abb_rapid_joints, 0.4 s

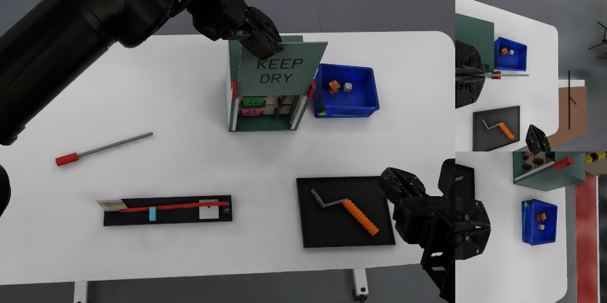R joints -33 -94 68 -138 -91 -1 -42, 419 -317 154, 76 2 -65, 2 -100 0, 0. L joints -89 14 -73 -64 36 42 -61, 582 -96 306, 3 -68 -73, -100 -3 -1, 3. Camera 174 11 858, 38 -4 -92, -2 -100 4
T_ROB_R: MoveAbsJ [-33.2,-94.0,68.3,-137.7,-90.6,-1.2,-42.5], vmax, fine, tool0;
T_ROB_R: g_MoveTo 0.0;
T_ROB_L: MoveAbsJ [-89.2,14.2,-72.7,-64.1,36.4,42.4,-60.6], vmax, fine, tool0;
T_ROB_L: g_MoveTo 3.1;

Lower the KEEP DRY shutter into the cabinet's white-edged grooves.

T_ROB_L: MoveAbsJ [-88.8,14.2,-74.6,-63.1,37.6,40.6,-59.6], vmax, fine, tool0;
T_ROB_L: g_MoveTo 0.0;
